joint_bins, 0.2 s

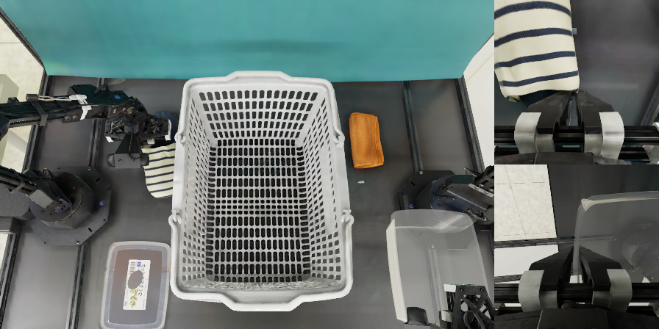R joints 61 -4 -2 -4 102 61, -270 -307 274, 12 1 -99, 99 -1 12, 1. L joints 42 -7 50 0 48 131, 163 288 43, -1 1 -100, -3 100 1, 2. Camera -239 21 953, 35 0 -94, 1 -100 0

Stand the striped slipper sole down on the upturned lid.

128 128 146 128 110 130 0 126 118 125 128 141 126 0
